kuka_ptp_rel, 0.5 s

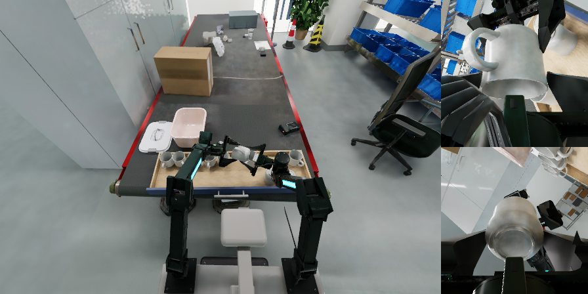R joints 6 118 63 59 -59 -29, 475 -48 241, 43 90 3, -76 38 -53, 75. L joints -11 127 106 -25 63 -73, 491 -9 241, 14 -94 -33, -47 23 -85, 85. Camera -66 53 959, 64 3 -77, 1 -100 -3

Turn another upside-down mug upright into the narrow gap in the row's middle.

R: PTP_REL {A1 0.00, A2 0.05, A3 -0.03, A4 -0.02, A5 0.04, A6 -0.01}
R: GRIP(33.7)
L: PTP_REL {A1 -0.07, A2 0.29, A3 0.45, A4 -0.27, A5 -0.09, A6 -0.06}
L: GRIP(32.9)
